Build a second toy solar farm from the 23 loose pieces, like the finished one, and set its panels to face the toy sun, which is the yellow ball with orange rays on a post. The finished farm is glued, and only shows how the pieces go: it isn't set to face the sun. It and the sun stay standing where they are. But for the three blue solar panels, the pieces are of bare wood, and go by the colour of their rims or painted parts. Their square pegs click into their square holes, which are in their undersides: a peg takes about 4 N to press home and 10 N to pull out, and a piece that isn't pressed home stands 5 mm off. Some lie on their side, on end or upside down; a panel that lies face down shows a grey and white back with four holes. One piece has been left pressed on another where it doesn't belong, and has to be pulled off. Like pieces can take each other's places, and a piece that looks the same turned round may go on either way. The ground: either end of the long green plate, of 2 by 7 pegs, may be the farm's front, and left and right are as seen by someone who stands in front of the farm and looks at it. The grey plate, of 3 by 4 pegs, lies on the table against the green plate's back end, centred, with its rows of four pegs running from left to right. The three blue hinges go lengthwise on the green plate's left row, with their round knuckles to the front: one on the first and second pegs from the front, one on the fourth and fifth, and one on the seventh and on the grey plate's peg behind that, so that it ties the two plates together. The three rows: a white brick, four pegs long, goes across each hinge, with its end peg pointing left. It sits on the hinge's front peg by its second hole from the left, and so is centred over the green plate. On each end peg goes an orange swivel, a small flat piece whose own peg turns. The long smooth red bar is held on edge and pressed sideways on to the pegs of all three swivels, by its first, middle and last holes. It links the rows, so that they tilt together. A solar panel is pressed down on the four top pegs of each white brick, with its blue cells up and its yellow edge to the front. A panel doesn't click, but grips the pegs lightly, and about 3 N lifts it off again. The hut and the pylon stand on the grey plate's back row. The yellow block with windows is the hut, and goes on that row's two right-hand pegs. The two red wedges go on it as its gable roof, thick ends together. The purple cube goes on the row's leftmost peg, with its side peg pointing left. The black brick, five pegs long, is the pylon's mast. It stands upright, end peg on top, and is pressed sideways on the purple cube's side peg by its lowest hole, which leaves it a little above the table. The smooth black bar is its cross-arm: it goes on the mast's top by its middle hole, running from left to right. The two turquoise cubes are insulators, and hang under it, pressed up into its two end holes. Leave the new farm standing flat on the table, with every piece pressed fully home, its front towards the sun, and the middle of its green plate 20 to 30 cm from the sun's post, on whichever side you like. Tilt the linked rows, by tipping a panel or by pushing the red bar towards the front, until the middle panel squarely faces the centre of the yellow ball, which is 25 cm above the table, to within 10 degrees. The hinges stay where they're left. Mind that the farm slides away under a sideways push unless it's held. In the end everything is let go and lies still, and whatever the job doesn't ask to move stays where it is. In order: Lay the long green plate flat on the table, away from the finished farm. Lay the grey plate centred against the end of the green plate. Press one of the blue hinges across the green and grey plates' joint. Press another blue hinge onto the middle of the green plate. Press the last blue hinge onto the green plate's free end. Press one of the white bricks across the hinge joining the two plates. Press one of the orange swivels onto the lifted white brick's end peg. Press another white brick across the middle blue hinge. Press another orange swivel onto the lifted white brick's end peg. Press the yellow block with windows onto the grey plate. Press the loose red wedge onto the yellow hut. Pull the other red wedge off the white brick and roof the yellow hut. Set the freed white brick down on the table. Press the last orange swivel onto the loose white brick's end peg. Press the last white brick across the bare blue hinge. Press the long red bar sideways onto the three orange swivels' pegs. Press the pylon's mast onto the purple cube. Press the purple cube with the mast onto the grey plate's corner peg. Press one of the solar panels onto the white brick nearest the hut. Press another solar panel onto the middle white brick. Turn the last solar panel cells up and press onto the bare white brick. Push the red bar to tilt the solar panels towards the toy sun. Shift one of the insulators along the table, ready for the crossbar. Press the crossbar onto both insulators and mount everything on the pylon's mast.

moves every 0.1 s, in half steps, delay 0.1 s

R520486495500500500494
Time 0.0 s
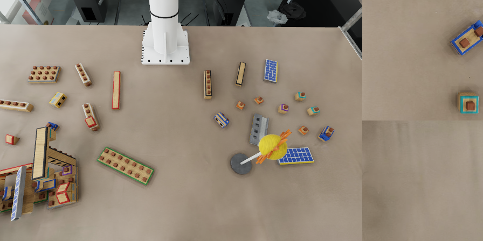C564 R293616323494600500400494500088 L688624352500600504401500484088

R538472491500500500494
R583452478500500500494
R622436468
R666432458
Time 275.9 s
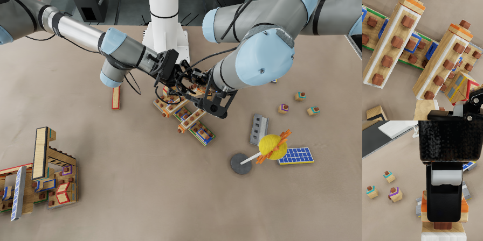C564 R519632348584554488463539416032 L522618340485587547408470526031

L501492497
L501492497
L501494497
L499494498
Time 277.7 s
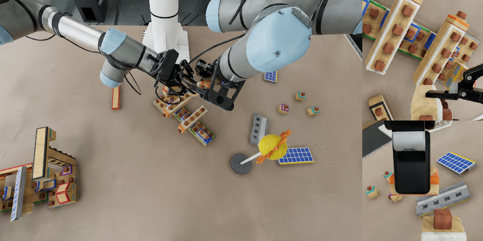C564 R519632348584554488463539416032 L525611342485587547408470526031

L509492514
L506496508
L504498505
hold
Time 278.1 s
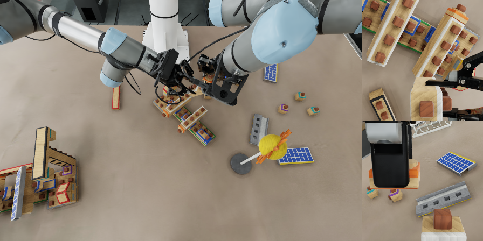C564 R519632348584554488463539416032 L526610344485587547408470526031

hold
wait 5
L490510485499500503490
L484520470
L478532459
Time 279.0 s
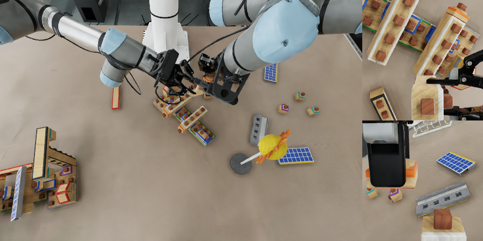C564 R519632348584554488463539416032 L526610344484587547409469526031

L472540456
L476540469
L480540485
L485530496
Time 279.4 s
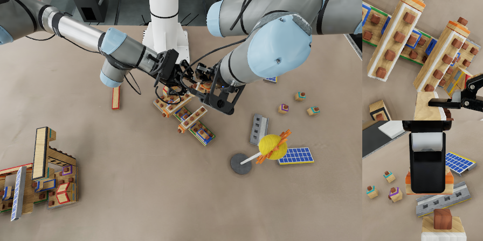C564 R519632348584554488463539416032 L524614339484587546409469526031

L489522501
L493514503
L496510502
L497506504
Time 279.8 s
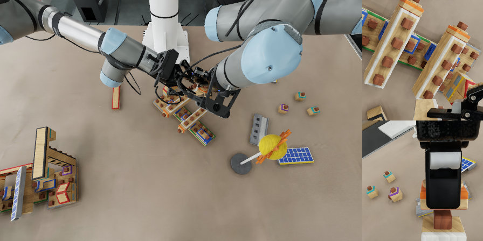C564 R519632348584554488463539416032 L523616339483587546409469527031

L499506503
L499504503
hold
hold
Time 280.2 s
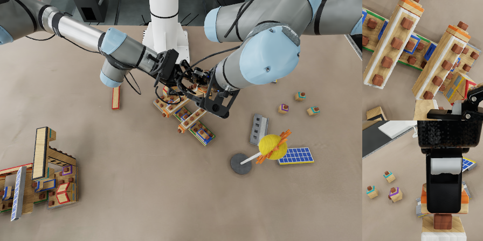C564 R519632348584554488463539416032 L522617339483587546409469527031

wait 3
L500500500
L498502501500498500490
L498504501
L499506503
L497506504
L497506504
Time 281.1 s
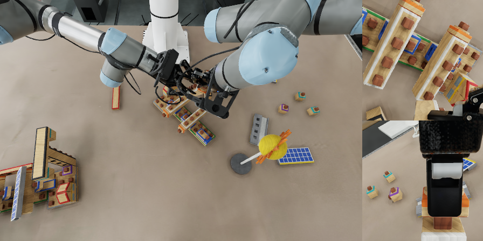C564 R519632348584554488463539416032 L522618340483587546409469526031

L497506504
L497504504
L497504504
L498506505
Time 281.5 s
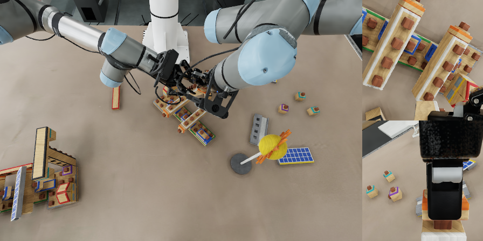C564 R519632348583554488462539416032 L522618340483587546409469526031

L498506505
L500500500
L500500500
hold
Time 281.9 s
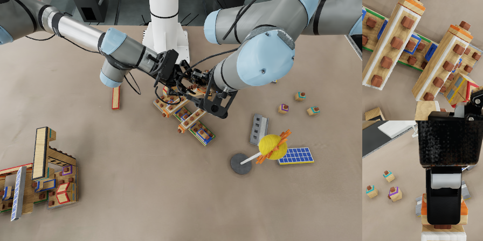C564 R519632347583554488462539416032 L522619340483587546408469526031

hold
L501502502
L500506504
L498508505
L497510508
L498508505
L498510505
L496510506
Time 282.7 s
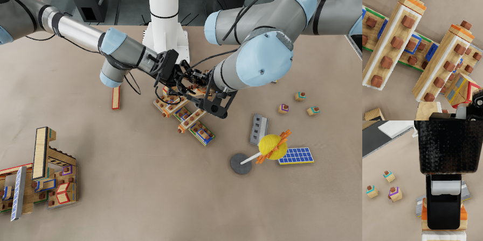C564 R519632348583554488463539416032 L522620341483587546408469526031

L498508505
L496508506
L496508506
R501496497 L498506505
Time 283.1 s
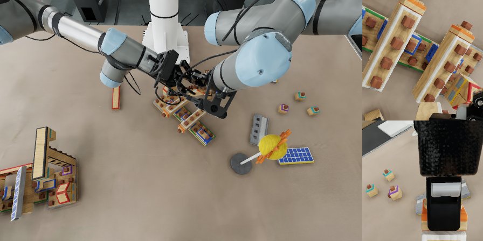C564 R519632348583554488462539416032 L522621341483587546409469526031

R501496497 L498506505
R501496497 L499500503
R501496497 L502492499
R501496497 L503488496
R501496497 L502486495
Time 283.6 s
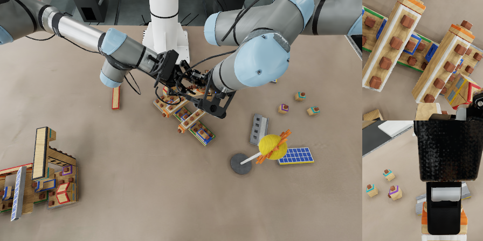C564 R519632348583554488463539416032 L522621341483587546409469526031

R499496498 L502486495
L502488495
L500492496
L500492496
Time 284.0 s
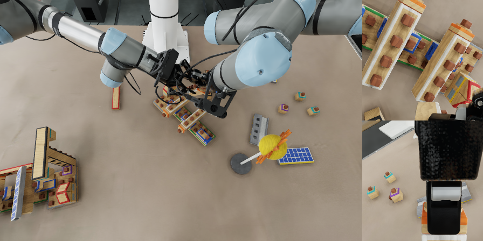C564 R519631348584553488463539416032 L522620341483587546409469526031

R497504499 L500494496
R498504501 L500496496
R498504501 L500496496
R498506501 L500496496
R498504501 L500496496
R498506501 L499500498
R498506501 L500504500
R498506501 L501504502500500500514
R498506501 L501504502500500500512
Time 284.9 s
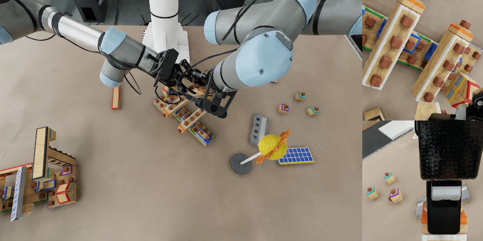C564 R519631347584553487463539416032 L522620341483587546409469526031

R499506503 L501504502500500500512
R499504503 L501504502500500500512
R501504502 L505484491500500500508
L508464480
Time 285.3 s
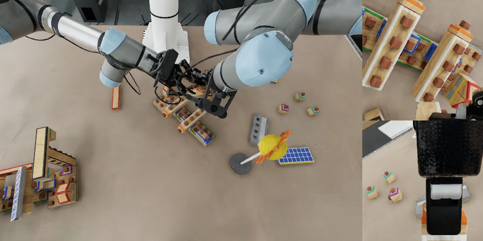C564 R518631347584553487463539416032 L522620341483587546409469526043

L512440470
L514422460
L532432465492500497500
L551448473481500493500
